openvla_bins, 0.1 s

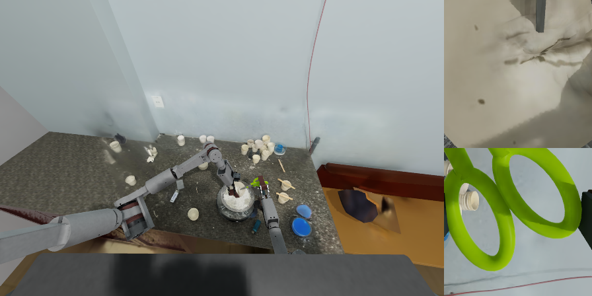R 180 158 698, -3 -64 77, -21 -75 -63, 66. L 82 217 780, 43 70 57, -13 68 -73, 69. Base. Camera 878, 0 -69 -73

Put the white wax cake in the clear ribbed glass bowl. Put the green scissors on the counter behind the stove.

126 127 128 128 129 128 81 128 128 128 128 128 128 91 128 128 128
